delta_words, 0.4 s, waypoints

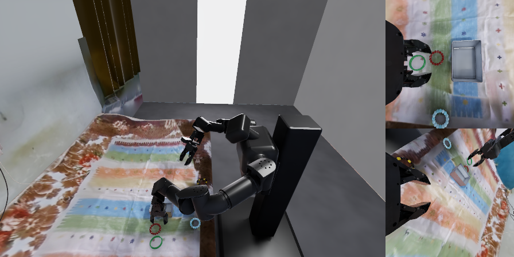R -74 986 1049, -47 81 -36, -60 1 80, 30. L -205 1083 630, -8 100 2, 100 8 -4, 30. Camera 1173, 0 54 84, 100 0 0

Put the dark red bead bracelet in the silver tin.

R right 0 close 1 L left 2 down 78 away 4 tipnear 1 cw 1 tipright 1 open 1
